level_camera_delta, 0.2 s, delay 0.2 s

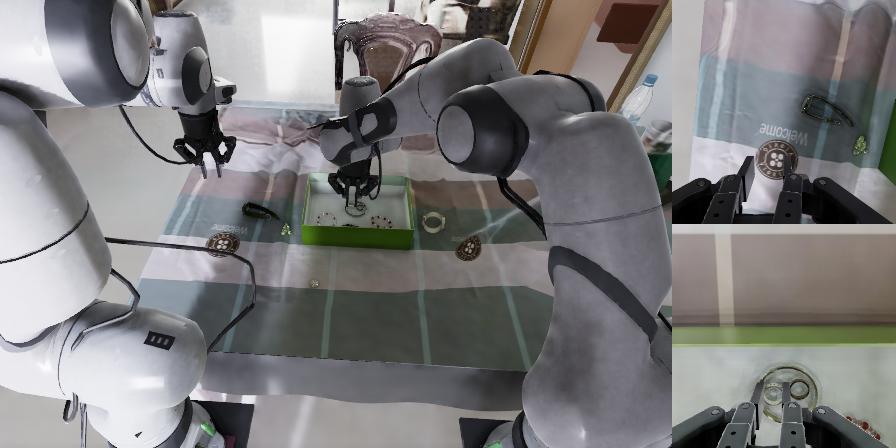R 58 772 839, 0 100 0, 100 0 -6, 19. L -279 621 769, 0 100 0, 99 0 11, 30. Camera 800, 1 72 70, 100 -2 0

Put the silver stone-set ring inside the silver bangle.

R501500500500500499482 L500500500500500500501
